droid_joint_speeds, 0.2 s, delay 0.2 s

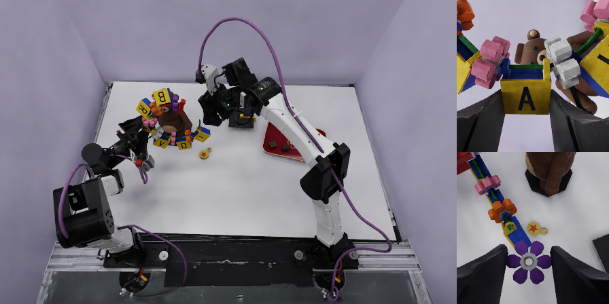R joints 38 118 126 -51 -22 -13, 378 67 260, 31 72 -63, 89 -45 -8, 44. L joints 19 85 26 70 66 67, 370 280 222, 67 -74 7, -11 -19 -97, 43. Camera -172 12 949, 52 0 -86, -1 -100 0

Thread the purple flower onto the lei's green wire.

[0.00, 0.03, 0.06, -0.05, 0.01, 0.00, 0.62, 0.00, 0.00, 0.00, 0.00, 0.00, 0.00, 1.00]
